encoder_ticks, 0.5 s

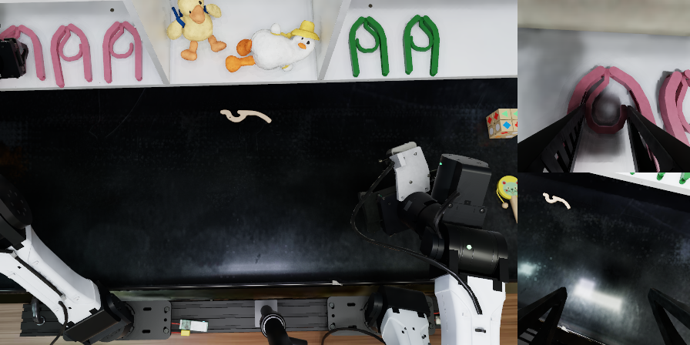R joints -10 48 41 -54 -15 -24, 215 -243 158, 50 17 -85, 30 -95 -1, 92. L joints 28 123 97 -25 20 19, 518 459 113, 68 -2 -73, 1 -100 4, 46. Camera 67 -9 891, 24 -2 -97, -2 -100 1
1937,2597,2519,1433,1875,1773,92,2370,3449,3152,1766,2275,2268,46

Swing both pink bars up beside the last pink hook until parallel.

1935,2605,2517,1433,1880,1774,92,2370,3452,3158,1767,2269,2267,0
